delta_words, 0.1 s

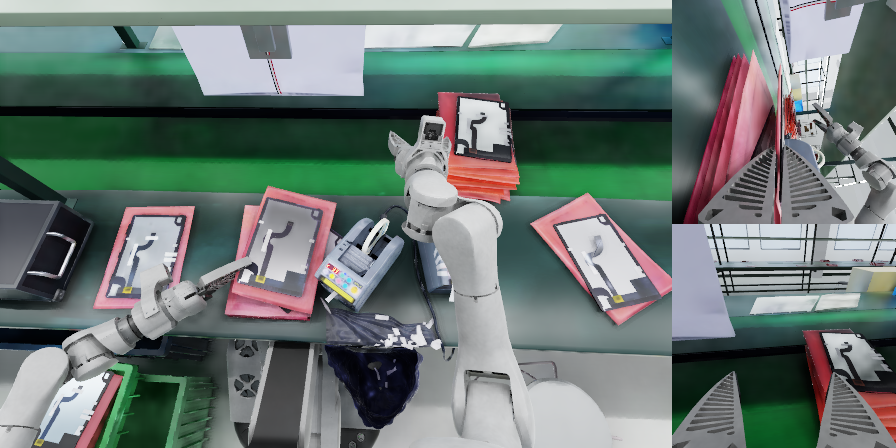R 181 590 519, 15 50 85, 98 0 -17, 119. L -234 692 242, 80 13 58, 19 -98 -4, 6. Camera 770, -3 90 44, 100 3 0

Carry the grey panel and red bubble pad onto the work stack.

R right 0 tipaway 0 open 1 L right 2 down 2 near 4 tipaway 0 close 6
